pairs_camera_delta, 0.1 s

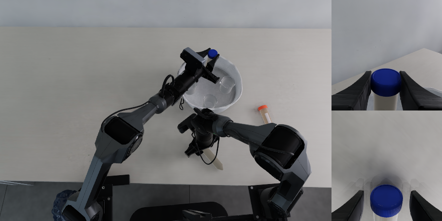R 143 137 943, 13 48 87, 78 -59 21, 55. L 165 -198 903, 68 -66 31, 73 63 -27, 34. Camera 959, -2 -35 -94

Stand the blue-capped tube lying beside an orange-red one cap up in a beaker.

R: position x=+0 y=+2 z=+3 rotation rx=+0.1 ry=-0.2 rz=+0.3 grip=-1 | L: position x=-3 y=+6 z=+19 rotation rx=-0.8 ry=-0.7 rz=-0.3 grip=-11
